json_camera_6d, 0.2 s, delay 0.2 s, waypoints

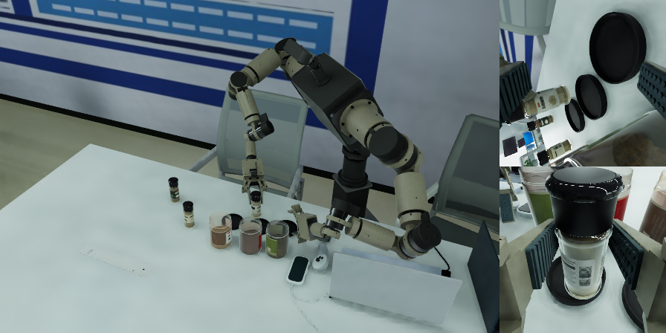R 23 130 1875, 8 81 -58, -100 6 -5, 37. L 158 205 1814, -31 -1 95, 19 98 7, 75. Camera 1276, 0 -83 -56
{"right": {"position": [0.023, 0.130, 1.875], "rotation": [0.004, -0.578, -0.816, -0.997, 0.063, -0.050], "gripper": 0.037}, "left": {"position": [0.158, 0.205, 1.814], "rotation": [0.931, -0.206, 0.303, 0.193, 0.979, 0.073], "gripper": 0.075}}

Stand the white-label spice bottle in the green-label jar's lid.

{"right": {"position": [0.103, 0.160, 1.848], "rotation": [0.074, -0.584, -0.808, -0.974, 0.134, -0.185], "gripper": 0.000}, "left": {"position": [0.158, 0.205, 1.814], "rotation": [0.931, -0.206, 0.303, 0.193, 0.978, 0.073], "gripper": 0.075}}
